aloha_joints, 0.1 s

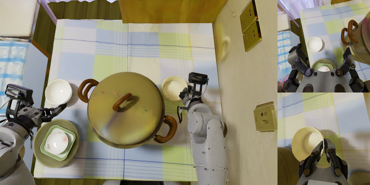R joints -74 -91 87 -89 -80 11 48, 537 -199 65, 72 6 -69, -11 -97 -20, 2. L joints 84 -85 -117 -118 61 -34 -69, 455 337 227, 79 -23 -57, -27 -96 1, 121. Camera 303 -4 853, 27 3 -96, 0 -100 -3
[1.459, -1.490, -2.037, -2.060, 1.066, -0.591, -1.212, 1.00, -1.297, -1.583, 1.523, -1.561, -1.402, 0.184, 0.845, 0.02]

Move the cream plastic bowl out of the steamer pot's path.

[1.459, -1.490, -2.037, -2.060, 1.066, -0.591, -1.212, 1.00, -1.406, -1.586, 1.523, -1.675, -1.411, 0.205, 0.849, 0.00]
